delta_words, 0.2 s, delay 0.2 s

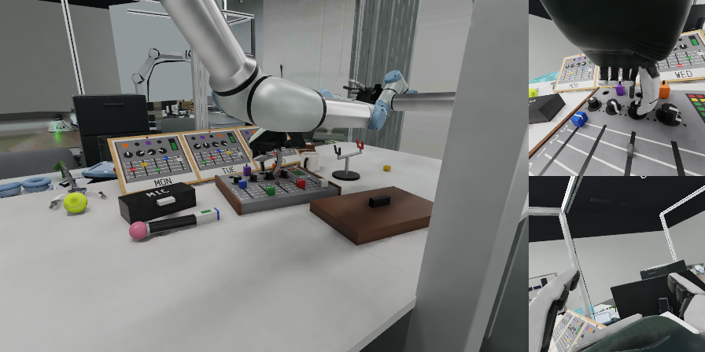R 475 3 1702, -92 -37 9, -2 27 96, 94, tips 37 78 213, 34 190 206, 11 102 144, -14 105 142, -31 108 141. L 19 326 1072, 0 100 0, -80 0 60, 44, tips -31 93 213, -33 150 214, -14 98 148, 10 103 143, 26 109 141. Camera 398, 0 31 95, 100 0 0

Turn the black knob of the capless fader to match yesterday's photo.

Rm500500500 L right 1 down 5 tipaway 0 open 7t500501500i500499500
